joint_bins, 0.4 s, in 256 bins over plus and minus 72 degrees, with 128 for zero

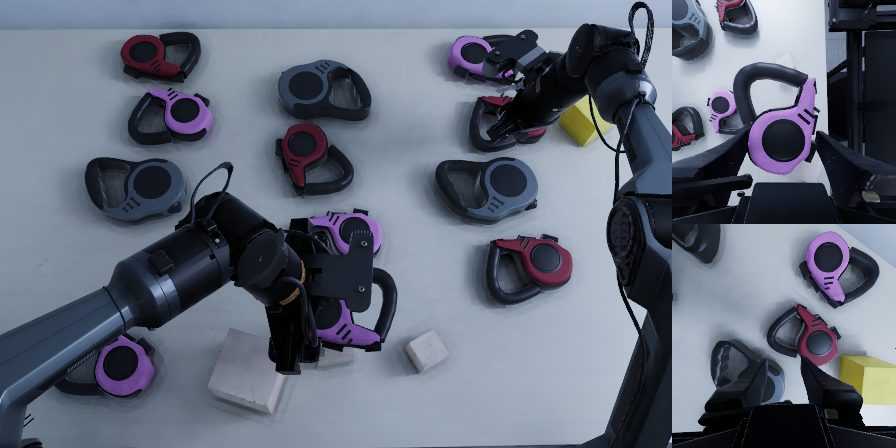R joints 0 131 -106 11 60 -41, 500 -275 84, 20 15 -97, 58 -82 -1, 45. L joints -48 93 -67 -17 58 54, 188 14 173, -2 -30 -95, -100 6 0, 84. Camera 1 5 851, 40 -2 -92, 0 -100 2

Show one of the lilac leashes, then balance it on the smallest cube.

128 128 128 128 128 128 114 128 128 128 128 128 128 112
